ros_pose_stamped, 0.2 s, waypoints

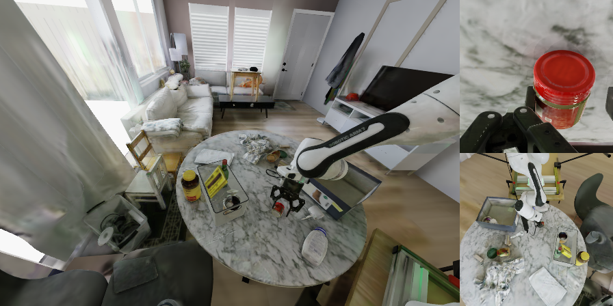R 471 51 30, -14 45 -88, -96 -28 1, 61. Camera 381 449 609, 60 -50 -63, -61 -79 5
pose: {position: {x: 0.4712, y: 0.0512, z: 0.0304}, orientation: {x: -0.774, y: 0.585, z: 0.197, w: 0.141}}
gripper: {position: 0.0611}

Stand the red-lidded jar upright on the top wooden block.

pose: {position: {x: 0.4813, y: 0.0553, z: 0.0238}, orientation: {x: -0.756, y: 0.580, z: 0.243, w: 0.184}}
gripper: {position: 0.0608}
